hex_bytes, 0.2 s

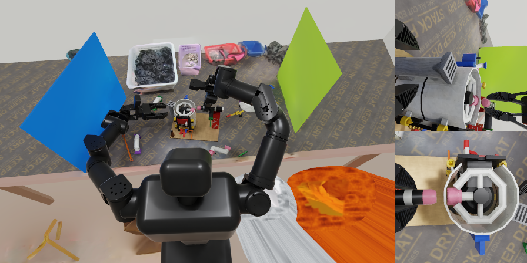R 30 998 712, -26 97 2, 10 1 99, 22. L -201 1081 757, 93 25 25, 26 -1 -97, 50. Camera 1178, -1 87 49, 100 1 0

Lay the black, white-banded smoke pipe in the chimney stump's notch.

8037FE801800800800FFF80080080080080080079A
